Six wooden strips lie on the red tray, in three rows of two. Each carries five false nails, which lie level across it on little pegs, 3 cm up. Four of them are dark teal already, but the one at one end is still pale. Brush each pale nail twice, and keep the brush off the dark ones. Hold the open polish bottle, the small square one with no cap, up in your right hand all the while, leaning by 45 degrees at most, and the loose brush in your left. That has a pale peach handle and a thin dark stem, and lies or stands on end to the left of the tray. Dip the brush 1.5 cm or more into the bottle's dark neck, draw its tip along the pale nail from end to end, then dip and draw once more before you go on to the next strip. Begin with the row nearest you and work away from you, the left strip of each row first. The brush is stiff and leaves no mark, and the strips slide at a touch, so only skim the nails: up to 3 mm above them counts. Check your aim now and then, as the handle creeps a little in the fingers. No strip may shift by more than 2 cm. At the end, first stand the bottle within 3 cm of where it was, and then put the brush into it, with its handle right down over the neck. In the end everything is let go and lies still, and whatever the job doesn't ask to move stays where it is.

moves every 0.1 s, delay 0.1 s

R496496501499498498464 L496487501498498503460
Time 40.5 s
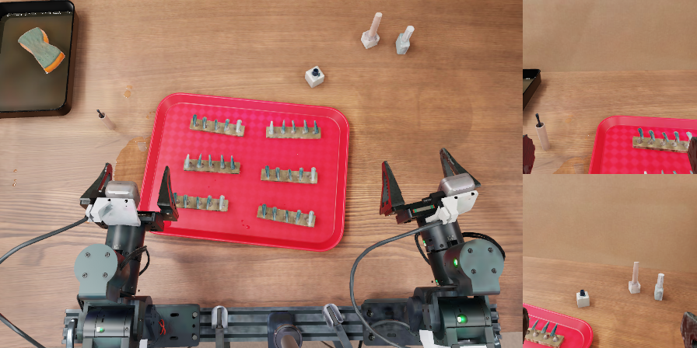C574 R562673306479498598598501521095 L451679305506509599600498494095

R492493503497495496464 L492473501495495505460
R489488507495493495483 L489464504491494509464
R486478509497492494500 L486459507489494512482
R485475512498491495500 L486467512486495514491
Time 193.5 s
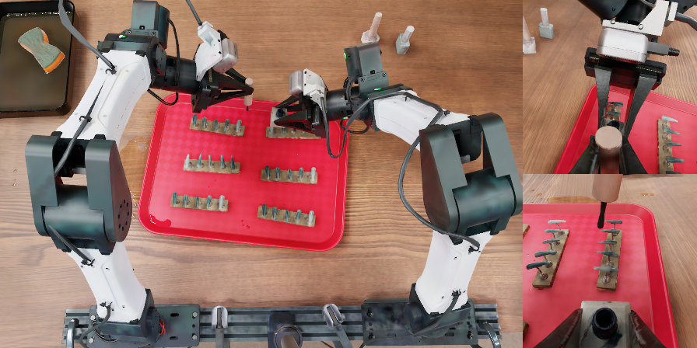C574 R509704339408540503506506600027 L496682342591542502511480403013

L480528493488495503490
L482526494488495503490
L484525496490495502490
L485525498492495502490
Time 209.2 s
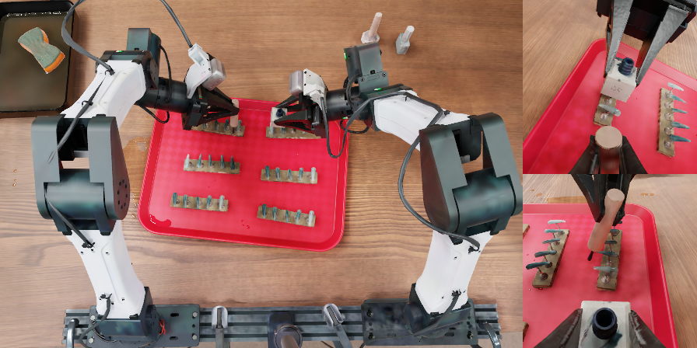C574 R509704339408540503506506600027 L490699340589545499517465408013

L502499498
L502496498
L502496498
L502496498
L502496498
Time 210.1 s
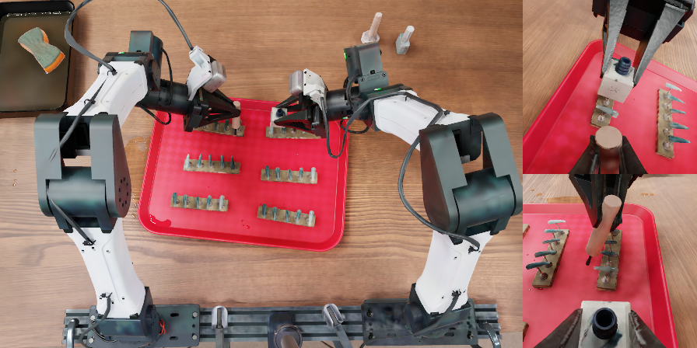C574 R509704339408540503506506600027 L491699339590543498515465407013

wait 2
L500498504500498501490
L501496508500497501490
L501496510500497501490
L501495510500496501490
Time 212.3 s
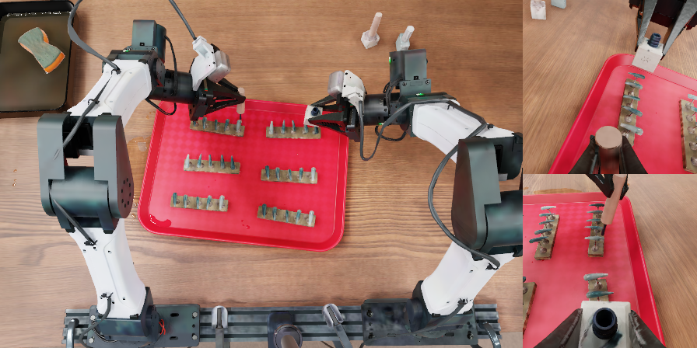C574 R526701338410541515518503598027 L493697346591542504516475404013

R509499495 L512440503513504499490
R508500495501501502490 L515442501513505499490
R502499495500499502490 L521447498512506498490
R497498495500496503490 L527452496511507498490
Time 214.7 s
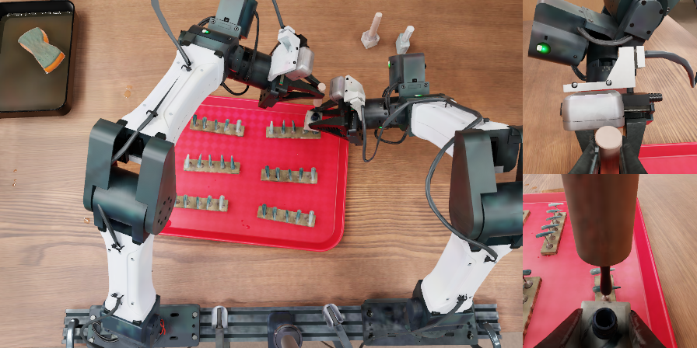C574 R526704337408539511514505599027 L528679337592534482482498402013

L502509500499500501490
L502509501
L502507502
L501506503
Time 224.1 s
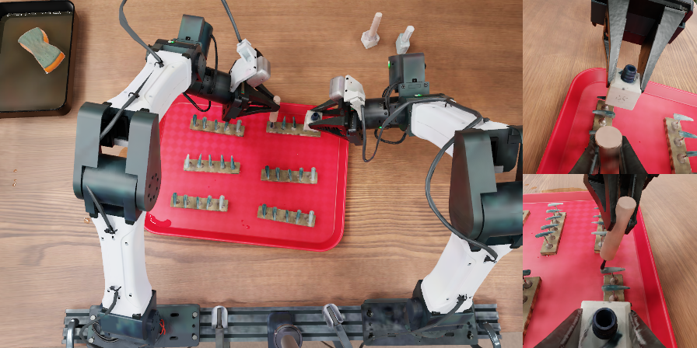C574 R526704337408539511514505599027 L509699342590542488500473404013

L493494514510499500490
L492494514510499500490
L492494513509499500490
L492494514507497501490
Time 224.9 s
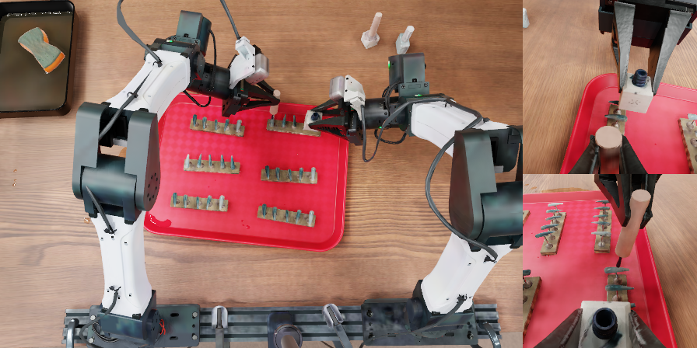C574 R526704337408539511514505599027 L509697345591541491499481402013

L517426496513505496490
L523428493515506495490
L524435493515506494490
L523456489510505495490
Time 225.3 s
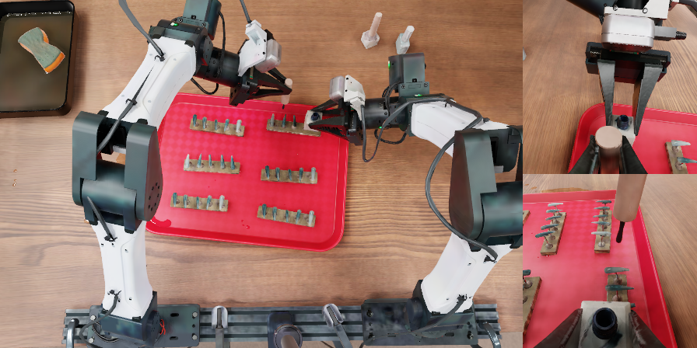C574 R526704337408539511514505599027 L515683343591539488493488401013

L521471487506504496490
L519483490503503497490
L516490492
L509490496
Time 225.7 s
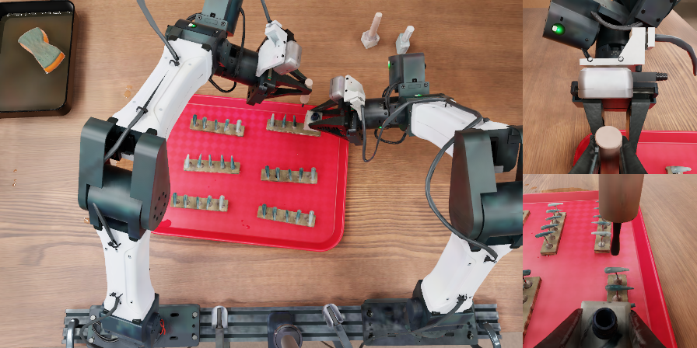C574 R526704337408539511514505599027 L523679340592537485486494401013

L507493497500500500490
L507494498
L506494499
L505496498502501498490
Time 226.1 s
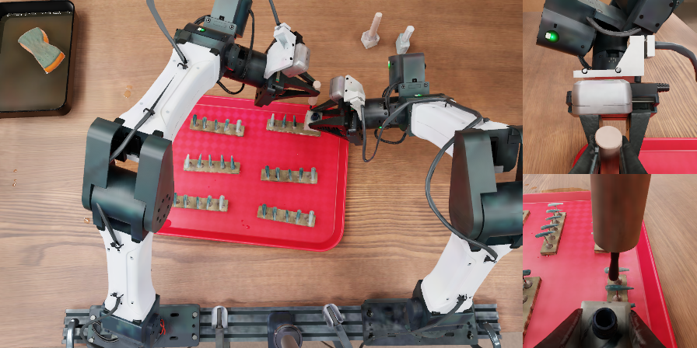C574 R526704337408539511514505599027 L526679339592536484485495401013

L504496498504503497490
L503499497503503497490
L503502497501502499490
L502503498
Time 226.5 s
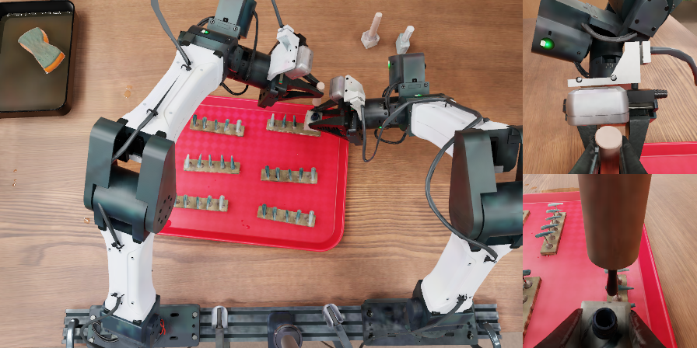C574 R526704337408539511514505599027 L528679338592534483483497402013

L501506498
L501507499499501500490
L501506499
L501503499
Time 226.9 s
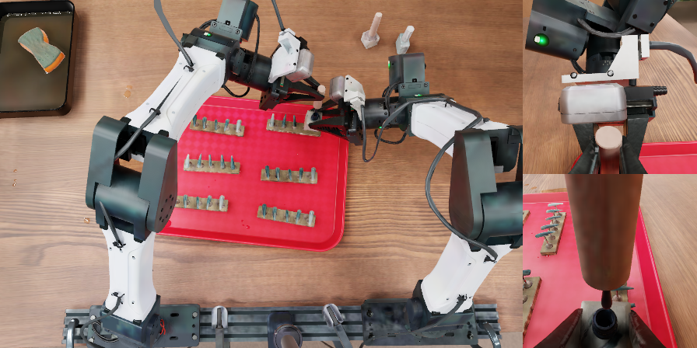C574 R526704337408539511514505599027 L528681338592534482482496402013

hold
L500498499
hold
hold
hold
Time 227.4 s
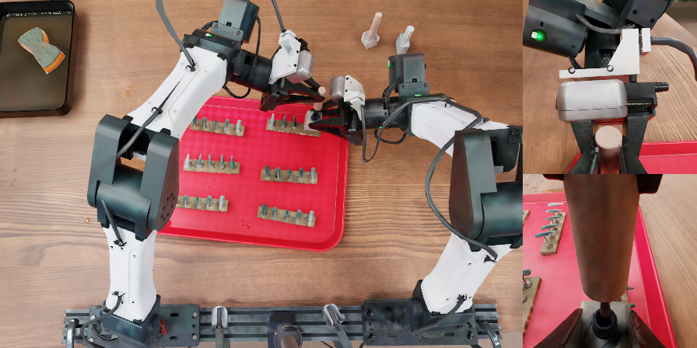C574 R526704337408539511514505599027 L528682338592534481482496402013

hold
hold
hold
hold
hold
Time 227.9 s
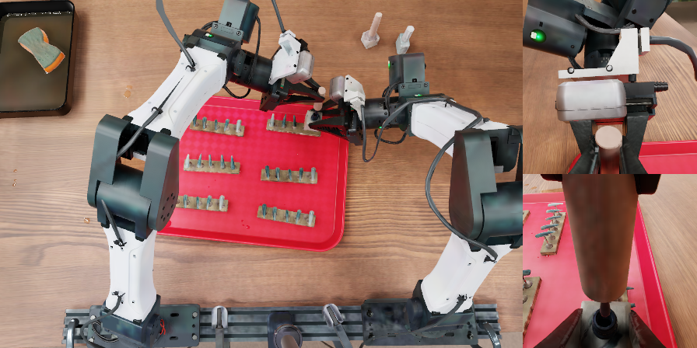C574 R526704337408539511514505599027 L528682338592534481481496402013

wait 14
L500502501500500501490
L500505501499500501490
L501507502
L501508503499500501490
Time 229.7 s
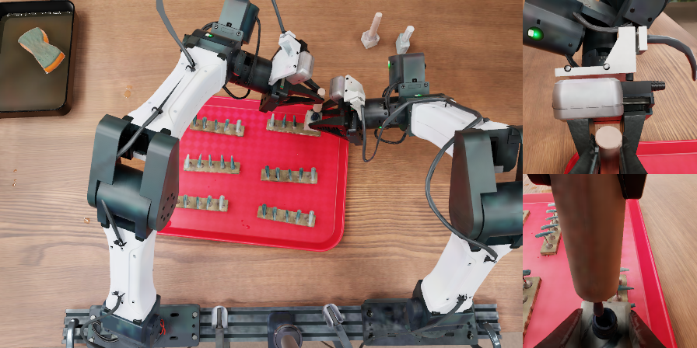C574 R526704337408539511514505599027 L528682337592534481481495402013

L501511503
L501514503498500501490
L501515503
L501518504497500502490
L501520504496500502490
L501519504497500502490
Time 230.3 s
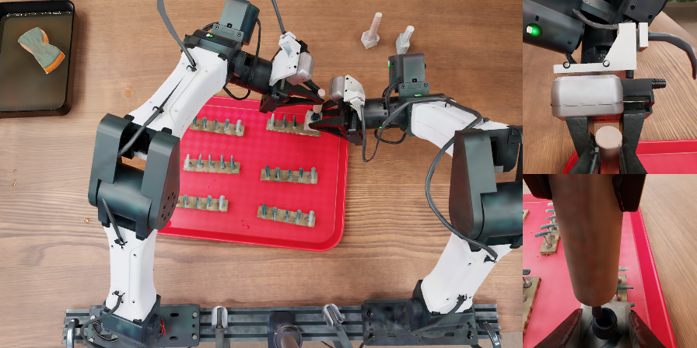C574 R526704337409539512515505599027 L528683337592534480481494402013

L501518504497500502490
R500498499 L501518503497499502490
R500498499 L501518503497499502490
R499498499 L500518503497499503490
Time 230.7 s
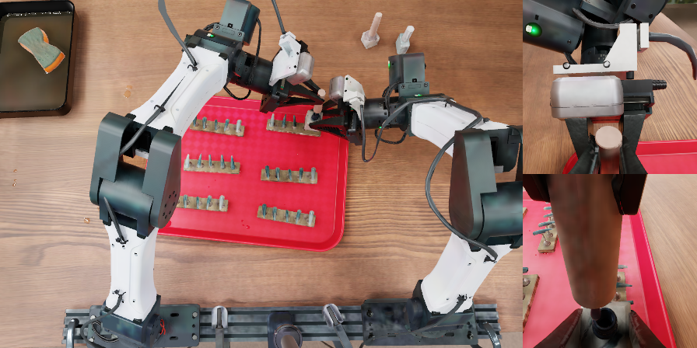C574 R526704337409540512515505599027 L528683337592533480481494402013

L500518502497499503490
L500517503497499503490
R499498499 L500500500500500500490
R499497499 L500500500
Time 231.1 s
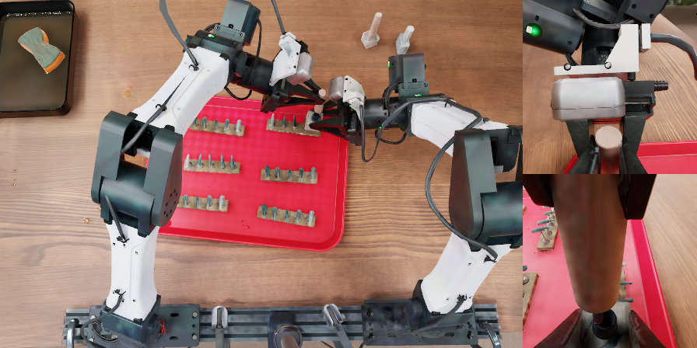C574 R526705337409541512516505599027 L529684337592532479480494402013

R499496499
R499497499
R499497499
R499498499 L498491500504499502490
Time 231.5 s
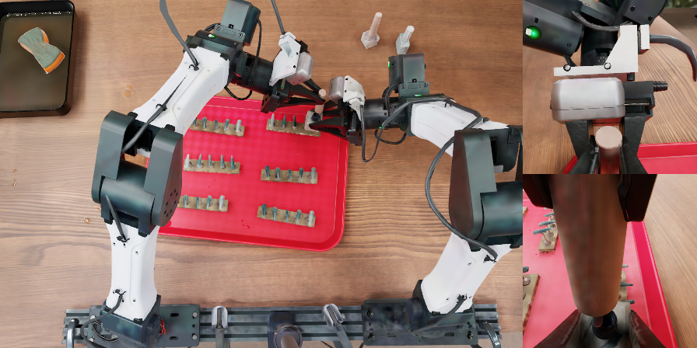C574 R526705337409540512515505599027 L529683337593531479480494402013

R500498499 L497481500507498502490
L497476500508498502490
L497473499509498501490
R501503501 L491473506506495502490
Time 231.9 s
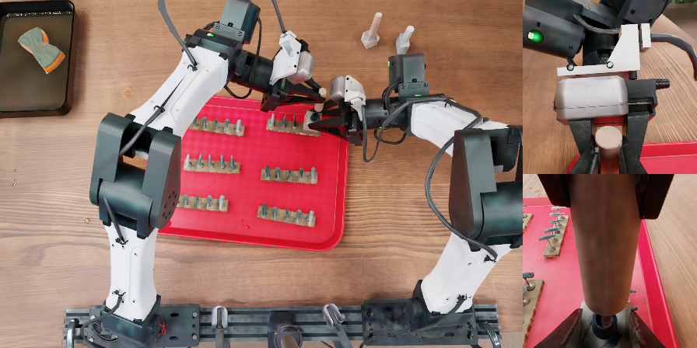C574 R525703336407537510513506599027 L529682337592533480480496402013

R502505502501501497490 L486472512504493503490
R503505502500501496490 L487473512502493502490
R502505502500501496490 L493478508503496499490
R502505503500501496490 L497482503504499497490
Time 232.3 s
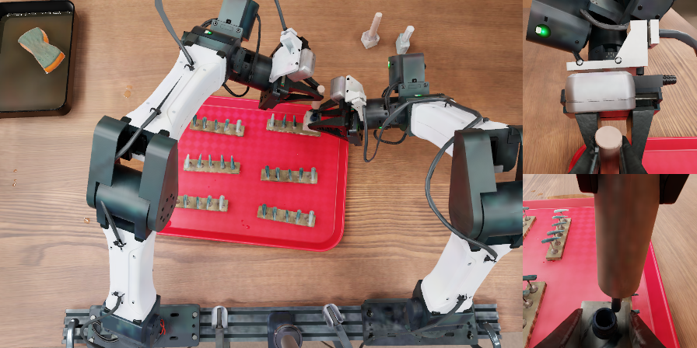C574 R525703336407536510513506599027 L528682338591538483484495401013

R502504504501502497490 L500483499504502495490
R502503503 L501486497504502495490
R501502501 L502488496504503495490
L501490496503503495490
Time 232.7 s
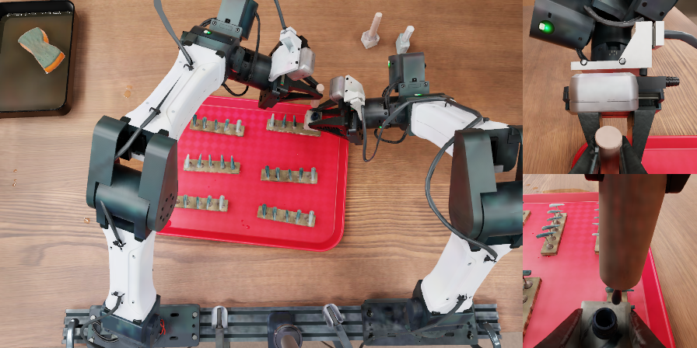C574 R526704337408538511514504599027 L528682339591538484485496401013

L501491495502503495490
L502493494501503496490
L502495494500503496490
L503497494499503496490
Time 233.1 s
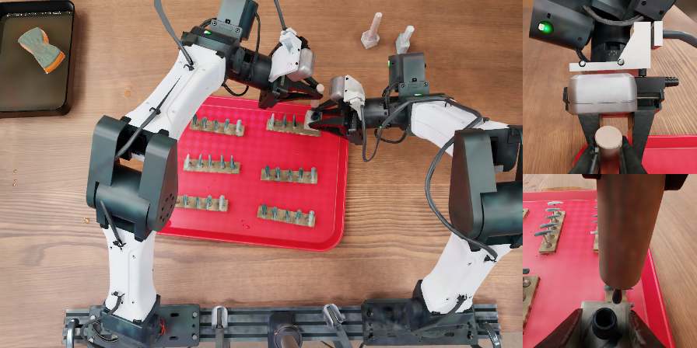C574 R526704337409539511514504599027 L528682339591538484484497401013

L502497494499503496490
R500501498 L501496495499502496490
R500500498 L501494495500502496490
L501494495500502496490
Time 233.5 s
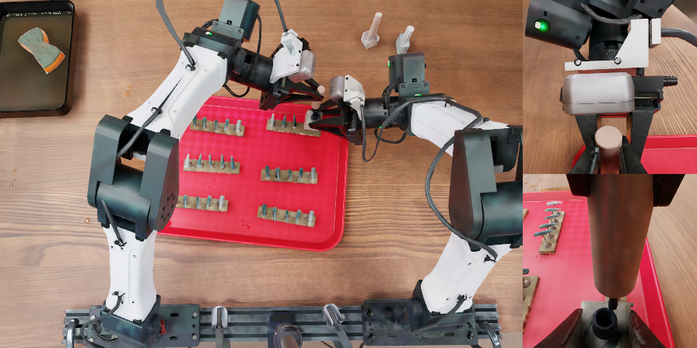C574 R526704337409539512515505599027 L528683339591538483484496401013

L501493496500502496490
L501493496500502496490
L501493496500502497490
L501494497501501497490
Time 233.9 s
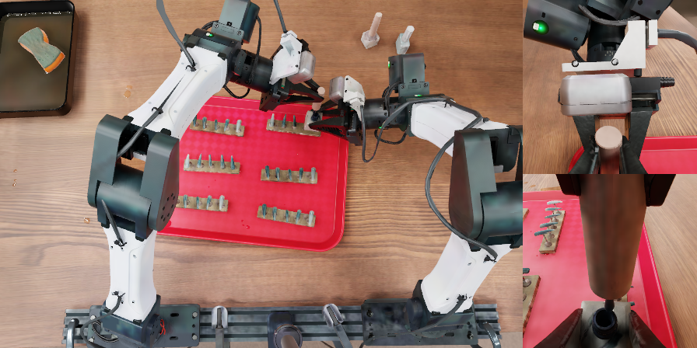C574 R526704337409539512515505599027 L528683338591536482483496402013

L501494498
L500495499
L500494500
L500494500
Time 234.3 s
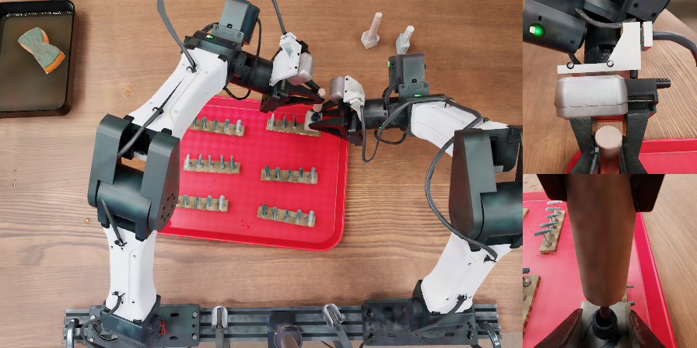C574 R526704337409539511515505599027 L528683337592535482482496402013

L499494500
L499494500
L500494500
L500495500
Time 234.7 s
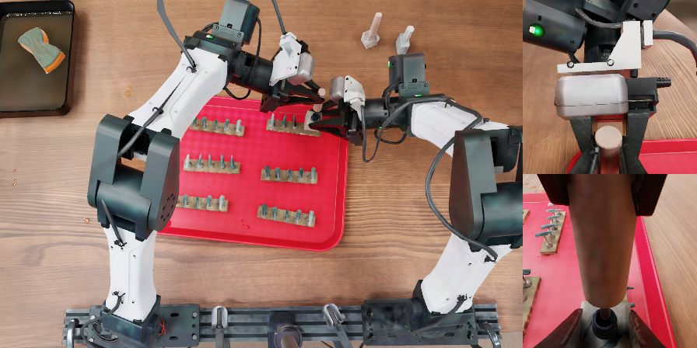C574 R526704337408539511514505599027 L528683337592535482482496402013

L500497500
hold
hold
hold
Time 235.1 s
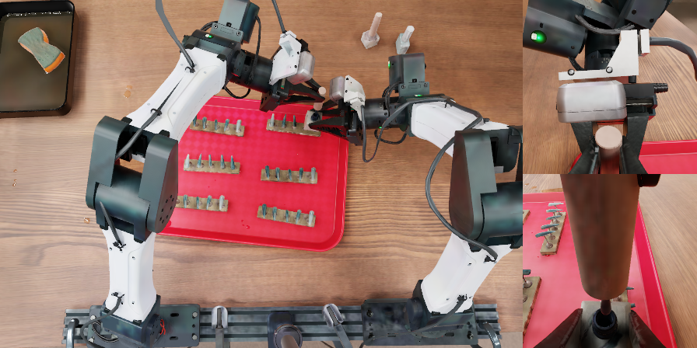C574 R526704337408539511514505599027 L528681337592534482482498402013

hold
L499504501498500501490
L499507502
L498509503497499502490
L498510504497499502490
L498513504496499502490
L499516504496499502490
L498518504495499502490
L499520503495500502490
L500523503494500503490
L500525502494500503490
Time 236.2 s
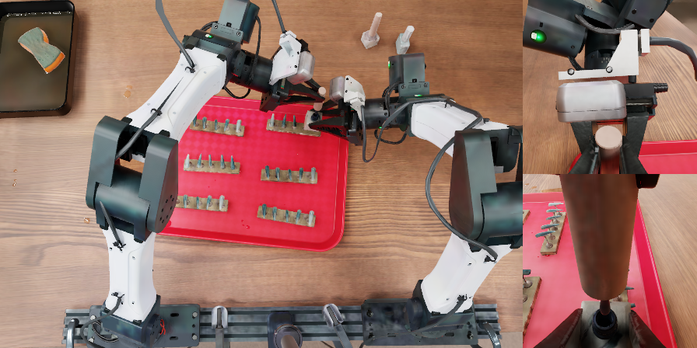C574 R526704337408539511514505599027 L528682337592534482482497402013

L501523503495500502490
L500519503496500502490
L500518503496500502490
L500518503496500502490
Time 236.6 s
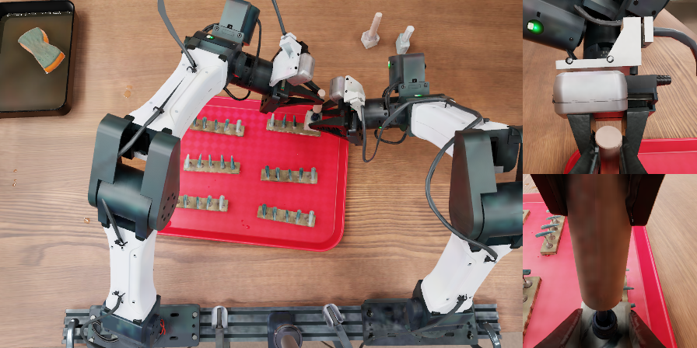C574 R526704337408539511514505599027 L528683337592535481482495402013

L500517503497500502490
L500517503497500502490
L500513502
L500506502
L500501502
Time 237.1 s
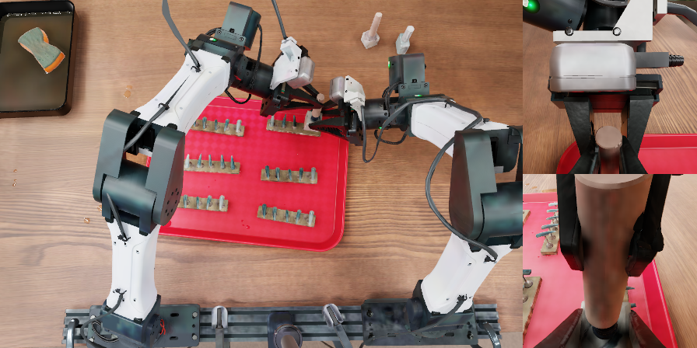C574 R526704337408539511514505599027 L528688337591535480482491402013

L500499502
L500499502
hold
hold
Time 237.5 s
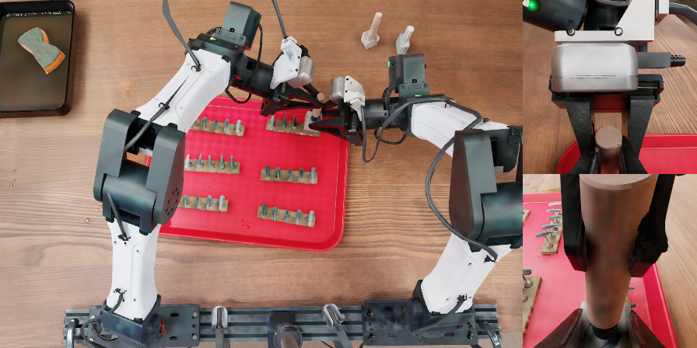C574 R526704337408539511514505599027 L529688338591535480482491402013

hold
L500488500503500499490
L499476499506500498490
L499466498508500497490
L499457496510500496490
L499455496510500495490
L499459496509500496490
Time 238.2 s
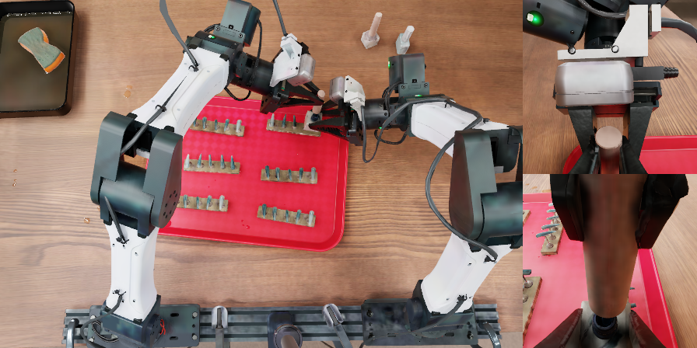C574 R526704337408539511514505599027 L528684338592535481482495402013

L487474505503497500490
L474485513498493503490
L472489516498493504490
L465500518495491505490
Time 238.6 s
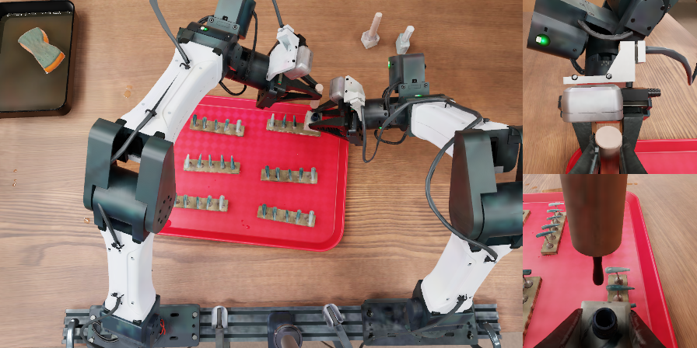C574 R526704337408539511514505599027 L525678338591537483484493401013

L465509516492491506490
L472514512492493505490
L474523508489493505490
L475529503486493505490
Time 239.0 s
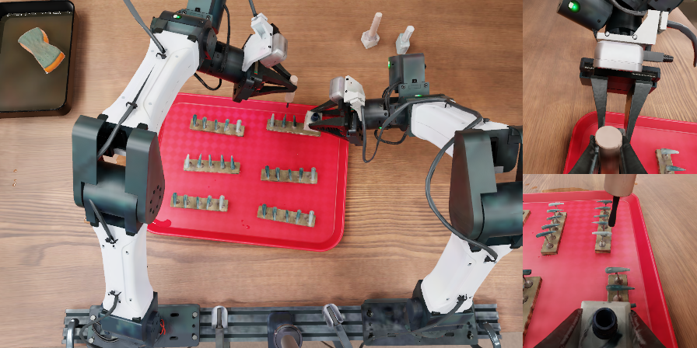C574 R526704337408539511514505599027 L515681342590541487494483402013

L479525501487494505490
L481527501488494504490
L483527500489494504490
L484527500490494503490
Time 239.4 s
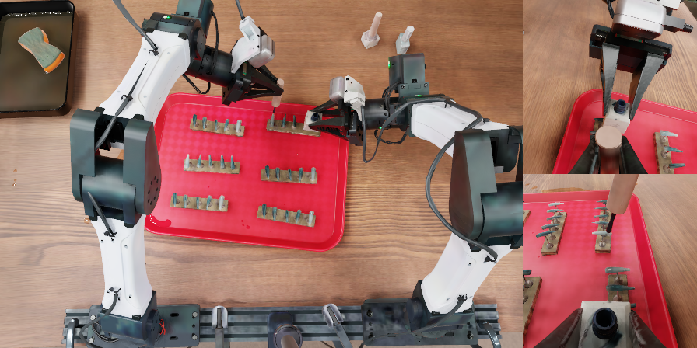C574 R526704337408539511514505599027 L510687343589543487499473404013

L486526502492495503490
L488523502493495502490
L490521500494496502490
L497515497496499499490
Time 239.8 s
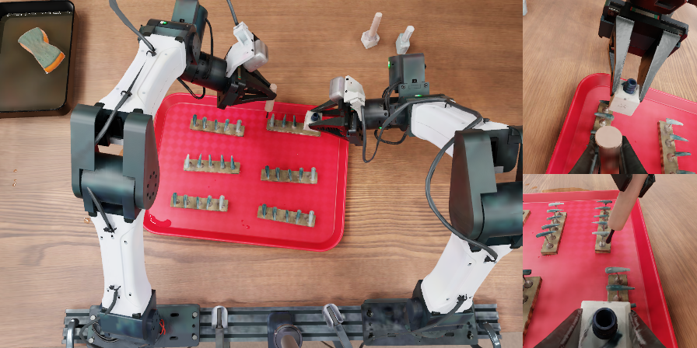C574 R526704337408539511514505599027 L507693344589545488503469405013

L503511495498501497490
L506509493499502496490
L506506492499503496490
L506507491498502496490
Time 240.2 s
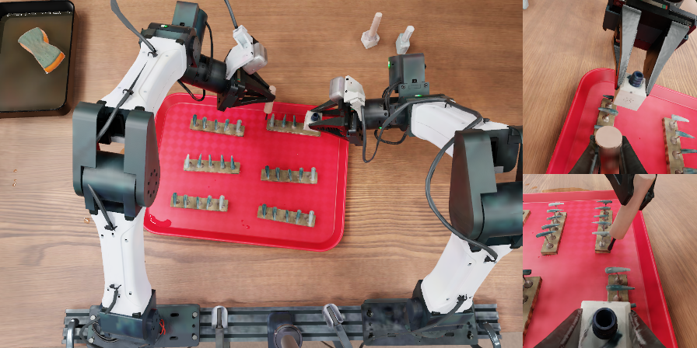C574 R526704337408539511514505599027 L507695345589545488503469405013

L506508491497502497490
L505507491497502497490
L504508491496502497490
L504509490495501497490
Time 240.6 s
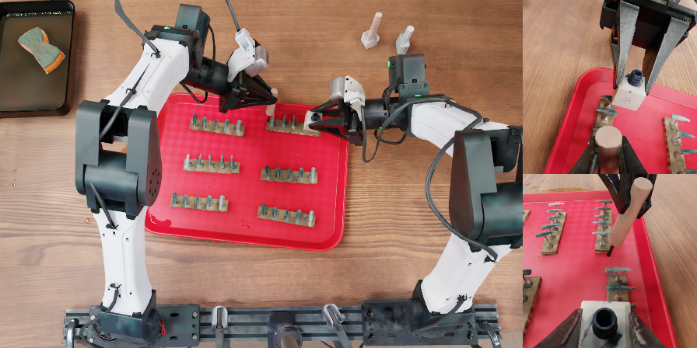C574 R526704337408539511514505599027 L508697344589544487502469405013

L504507491495501498490
L504505491496501498490
L503504492496501498490
L503503493496501498490
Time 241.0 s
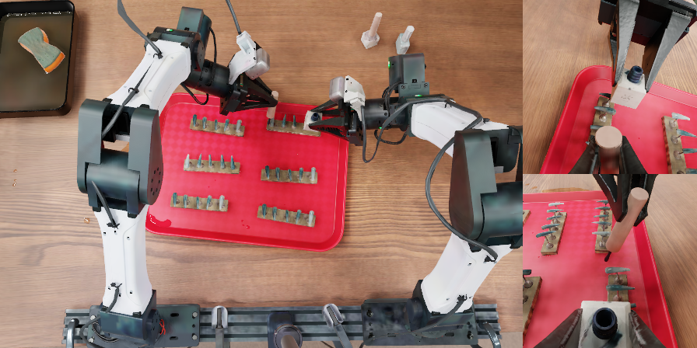C574 R526704337408539511514505599027 L508698344589544486501468405013

L503503493497500498490
L503502494498500497490
L502501494497500498490
L502497497
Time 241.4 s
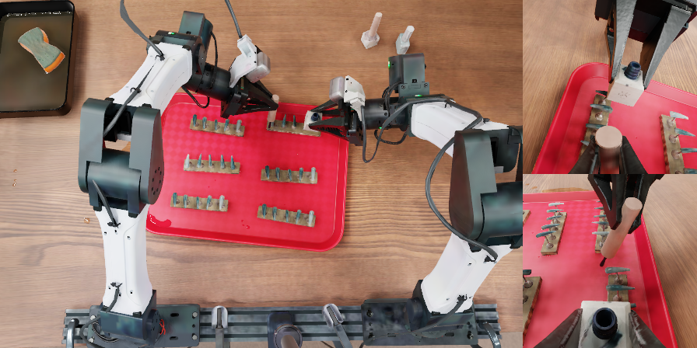C574 R526704337408539511514505599027 L509700342589543485500466406013

L501497499
L500498499
hold
L500498500
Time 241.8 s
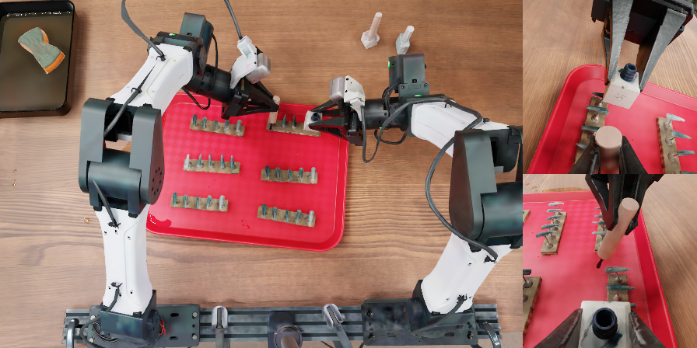C574 R526704337408539511514505599027 L509700342589542484500465406013

L500498501
L500497501
L500497501
L500497501
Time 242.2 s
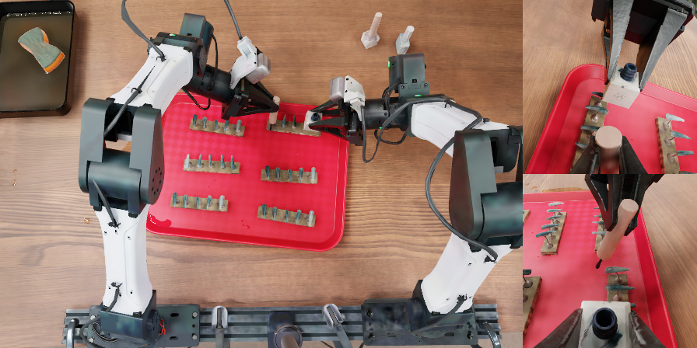C574 R526704337408539511514505599027 L509700342589542484500464407013

L500497501
L500497500
L500498501
L500498501
L500498500
L500498500
L500498500
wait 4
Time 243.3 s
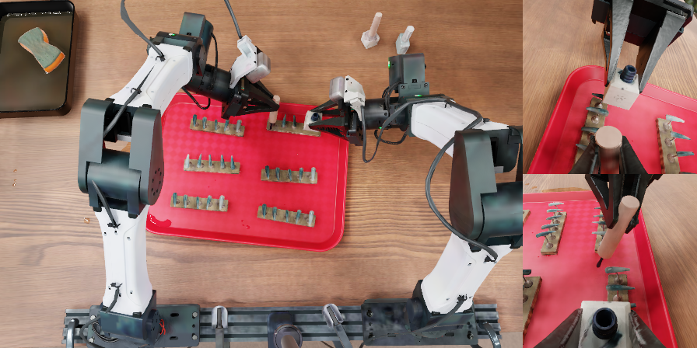C574 R526704337408539511514505599027 L509699342590542484500465406013

hold
L493488506502498501490
L486475513503495503490
L485474513503495503490
L486477514504495503490
L493493508503498501490
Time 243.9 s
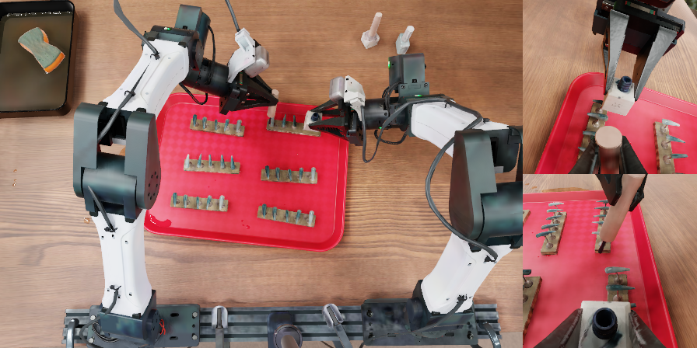C574 R526704337408539511514505599027 L508693343589543487502468405013

L498506503501500500490
L501512500499501499490
L503514498499502499490
L503517497499502498490
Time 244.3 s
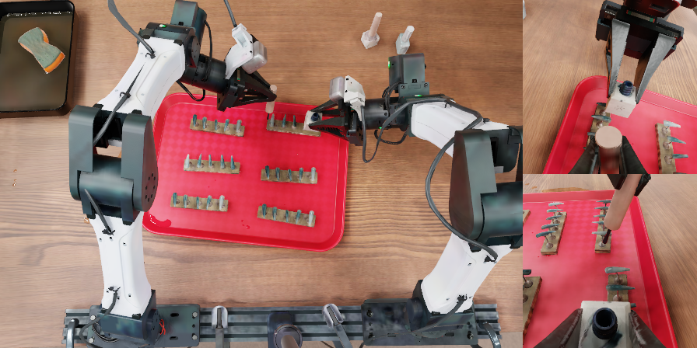C574 R526704337408539511514505599027 L507692343590543488502469405013

L503516497498502498490
L503517496497502499490
L503518496496502499490
L502519497496502499490
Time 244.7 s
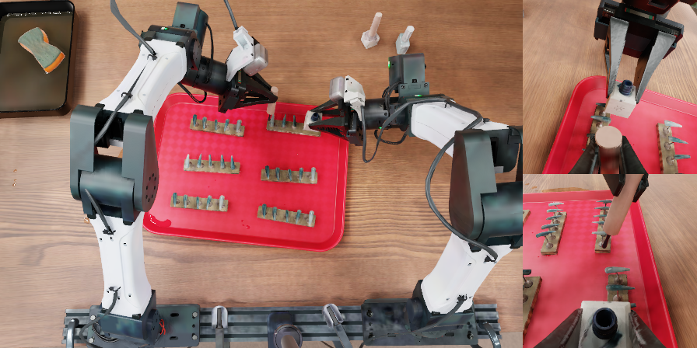C574 R526704337408539511514505599027 L508693343590542488501470405013

L502521496495502500490
L502523496494502500490
L502522496494501500490
L501520497495501500490
